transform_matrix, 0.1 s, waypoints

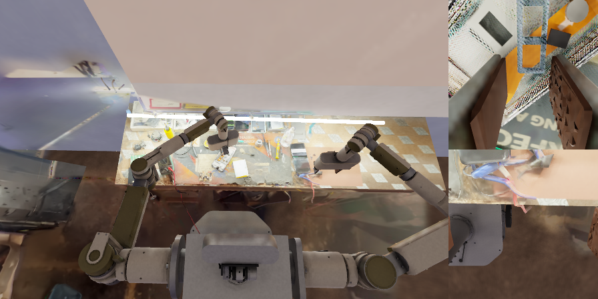R 385 -403 193, 1 -2 -100, 3 -100 2, 84. L 538 53 20, 0 0 -100, -30 95 0, 24. Camera 39 23 1314, 36 2 -93, 2 -100 -1
right matrix: 1.000 0.027 0.013 0.385 0.028 -0.999 -0.019 -0.403 0.012 0.020 -1.000 0.193; gripper: 0.084
left matrix: -0.953 -0.304 0.000 0.538 -0.304 0.953 0.002 0.053 -0.001 0.001 -1.000 0.020; gripper: 0.024

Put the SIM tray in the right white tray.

right matrix: 1.000 0.027 0.013 0.385 0.027 -0.999 -0.020 -0.403 0.012 0.020 -1.000 0.193
left matrix: -0.951 -0.309 -0.004 0.539 -0.309 0.951 0.002 0.053 0.003 0.003 -1.000 0.021; gripper: 0.008
